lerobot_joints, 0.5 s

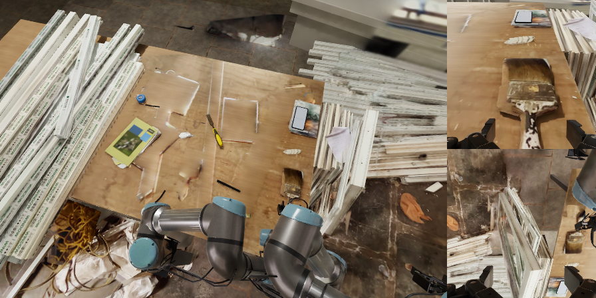R joints -16 -125 103 -59 -63 -108, 197 -595 522, 48 1 -88, -1 100 0, 88. L joints 9 -41 98 -156 -41 101, 429 -249 64, 77 2 -64, 2 -100 0, 87. Camera 60 33 1358, 41 11 -90, 27 -96 0
{"right_j1.pos": -15.7, "right_j2.pos": -125.1, "right_j3.pos": 102.7, "right_j4.pos": -58.9, "right_j5.pos": -62.5, "right_j6.pos": -108.4, "right_grip.pos": 100, "left_j1.pos": 8.6, "left_j2.pos": -40.9, "left_j3.pos": 98.4, "left_j4.pos": -155.9, "left_j5.pos": -40.5, "left_j6.pos": 101.2, "left_grip.pos": 99}

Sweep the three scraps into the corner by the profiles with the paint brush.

{"right_j1.pos": -15.7, "right_j2.pos": -125.1, "right_j3.pos": 102.7, "right_j4.pos": -58.9, "right_j5.pos": -62.5, "right_j6.pos": -108.4, "right_grip.pos": 100, "left_j1.pos": 9.8, "left_j2.pos": -36.4, "left_j3.pos": 95.9, "left_j4.pos": -158.5, "left_j5.pos": -40.6, "left_j6.pos": 102.0, "left_grip.pos": 100}
